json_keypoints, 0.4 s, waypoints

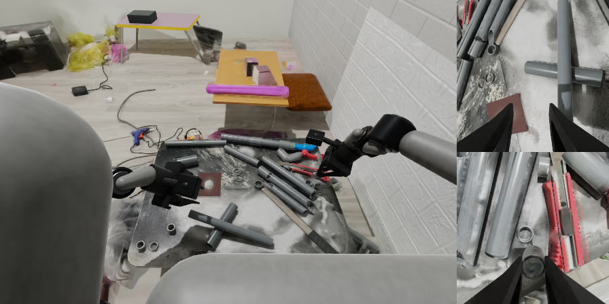R 485 -208 70, 14 32 -94, 88 -48 -3, 20. L 361 147 138, 14 -66 -74, -88 26 -40, 33. Base. Camera 63 58 611, 68 2 -73, 1 -100 -2
{"right": {"points": [467.9, -246.4, 182.2, 467.0, -198.5, 70.4, 502.1, -217.7, 69.0]}, "left": {"points": [343.5, 225.3, 226.8, 337.7, 153.4, 127.4, 384.0, 139.7, 148.6]}, "base": [0.0, 0.0, 0.000]}

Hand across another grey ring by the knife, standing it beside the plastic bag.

{"right": {"points": [464.4, -246.9, 197.7, 458.0, -175.0, 100.2, 487.5, -192.0, 92.0]}, "left": {"points": [348.0, 210.1, 213.4, 346.4, 113.4, 137.0, 395.0, 107.1, 164.7]}}
